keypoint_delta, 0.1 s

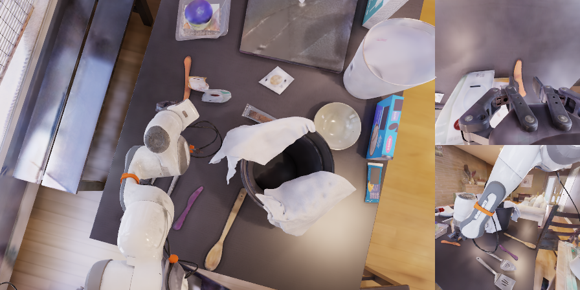R -119 1348 284, 12 88 46, -97 0 24, 38. Camera 1431, 0 99 11, 100 0 0

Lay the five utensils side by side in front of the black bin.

R503505516494501501503500498
